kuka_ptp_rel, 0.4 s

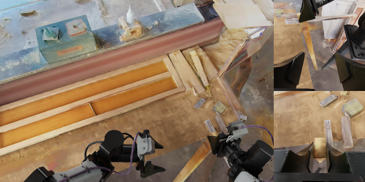R joints -38 83 17 26 -50 -24, 287 -302 45, 86 30 -41, 26 -95 -15, 25. L joints -38 92 26 51 50 4, 196 -87 115, 1 -99 -17, -99 -3 14, 75. Camera 51 -14 882, 47 1 -88, 0 -100 -1

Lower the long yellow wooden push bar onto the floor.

R: PTP_REL {A1 -0.08, A2 -0.25, A3 -0.11, A4 -0.22, A5 -0.09, A6 -0.09}
R: GRIP(0.0)
L: GRIP(74.7)
